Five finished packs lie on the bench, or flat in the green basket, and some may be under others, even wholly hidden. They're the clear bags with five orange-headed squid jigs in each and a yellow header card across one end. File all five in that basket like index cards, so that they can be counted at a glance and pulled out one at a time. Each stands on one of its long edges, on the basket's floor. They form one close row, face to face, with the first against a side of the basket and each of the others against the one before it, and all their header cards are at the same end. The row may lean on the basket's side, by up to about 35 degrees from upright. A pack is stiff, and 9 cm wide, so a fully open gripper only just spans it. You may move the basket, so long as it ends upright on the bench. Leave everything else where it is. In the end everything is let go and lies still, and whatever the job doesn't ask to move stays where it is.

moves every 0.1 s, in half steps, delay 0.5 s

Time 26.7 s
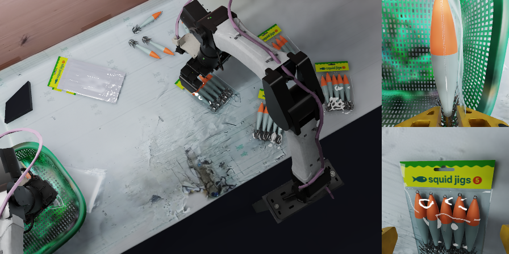C575 R508756355489599489565516575093 L415734270495599512573496568013

R515524490494496494500 L517530477488500493490
R515524490494496494500 L520528479486498492490
R515524490494498494500 L524524481486498492490
R515522490496498495500 L527522483486498492490
R516522488496498495500 L527522480486498492490
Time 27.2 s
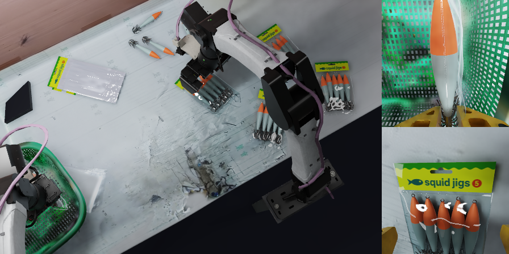C575 R509758355489599489565516575093 L415742270497600506576498565013

R517522486494498494500 L523524478485496494490
R516520488496498495500 L519526476485496494490
R515518490496498495500 L516530475485496494490
R516516488496498495500 L515528472485496494490
R516514488496498495500 L514524469485496494490
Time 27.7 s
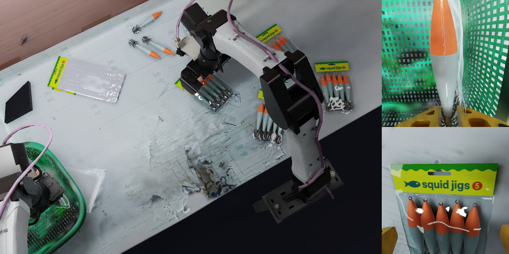C575 R509760356489599489565516575093 L416744272497600506577498564013

R516514488494498494500 L514520469485496494490
R513512489494498494500 L514520469485496494490
R512510491496498495500 L514520469485496494490
R510510490496498495500 L514520469485496494490
R509508491496498495500 L512516473487496495490
